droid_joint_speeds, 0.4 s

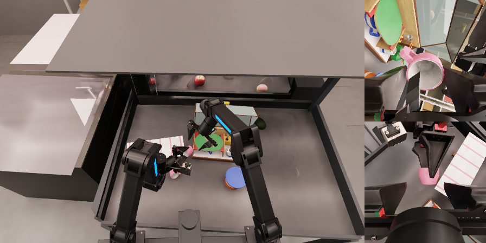R joints 17 143 120 -74 -31 65, 403 -24 328, -26 45 -85, 77 63 10, 71. L joints -22 137 38 83 27 89, 388 15 280, 63 -73 -26, 31 -7 95, 50. Camera -84 30 1219, 57 0 -82, -3 -100 -2

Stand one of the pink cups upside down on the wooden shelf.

[0.00, 0.00, 0.01, -0.03, -0.02, 0.02, 0.15, -0.04, 0.08, 0.03, 0.15, 0.01, 0.01, 0.56]
